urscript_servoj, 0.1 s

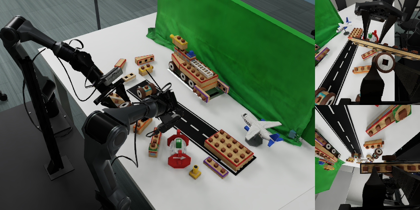R joints 17 85 -58 49 58 74, 259 -72 173, 9 70 -71, -98 -6 -18, 45. L joints -42 73 -37 -76 22 98, 206 11 158, 31 -75 -58, -94 -32 -9, 51. Camera -192 -832 994, 41 62 -67, 84 -55 0
servoj([0.2913, 1.4841, -1.0115, 0.8578, 1.0093, 1.2973]) # right
rq_move(141) # right
servoj([-0.7328, 1.2796, -0.6415, -1.3228, 0.3842, 1.7031]) # left
rq_move(125) # left

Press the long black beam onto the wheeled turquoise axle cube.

rq_move(255) # right
servoj([-0.7424, 1.2793, -0.6520, -1.3070, 0.3879, 1.6755]) # left
rq_move(230) # left
